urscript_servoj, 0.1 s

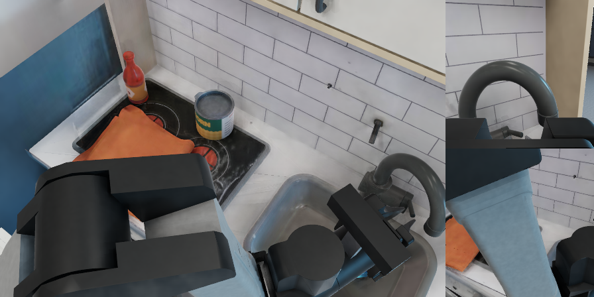R joints -41 134 58 79 -19 5, 458 -325 109, 92 -38 6, -38 -92 -7, 17. Camera 113 -278 638, 46 33 -82, 58 -81 0
servoj([-0.7235, 2.3358, 1.0200, 1.3756, -0.3318, 0.0899])
rq_move(196)

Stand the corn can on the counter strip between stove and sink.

servoj([-0.7290, 2.3111, 1.0001, 1.3887, -0.3448, 0.0835])
rq_move(189)
